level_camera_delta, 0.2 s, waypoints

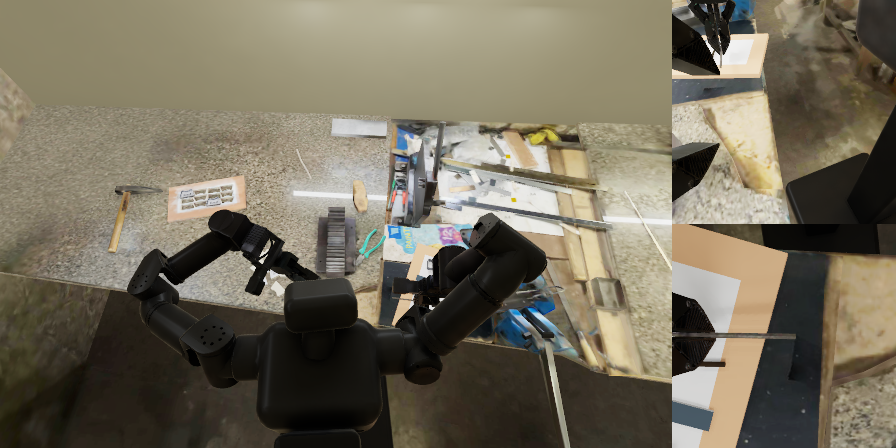R 264 1240 359, -7 99 11, 12 -10 99, 3. L -93 1100 373, 62 74 -25, -69 67 29, 61. Camera 1289, -2 88 47, 100 2 0

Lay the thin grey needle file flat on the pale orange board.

R550507449487531495497 L499500500500500500501
